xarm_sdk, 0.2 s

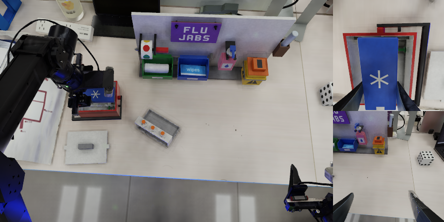R 233 -295 208, 87 7 -50, 9 -100 1, 83. L 429 239 67, 3 -18 -98, -100 -9 -2, 46. Camera 162 13 759, 31 1 -95, 5 -100 1
right.set_servo_cartesian([233.4, -295.2, 208.1, 179.2, -60.3, 5.7])
right.set_gripper_position(807)
left.set_servo_cartesian([429.3, 238.7, 67.1, -179.1, -10.7, -85.3])
left.set_gripper_position(443)

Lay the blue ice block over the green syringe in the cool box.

right.set_servo_cartesian([233.4, -295.2, 208.4, 179.3, -60.3, 5.6])
right.set_gripper_position(811)
left.set_servo_cartesian([429.2, 238.7, 62.4, -179.0, -10.7, -85.2])
left.set_gripper_position(331)
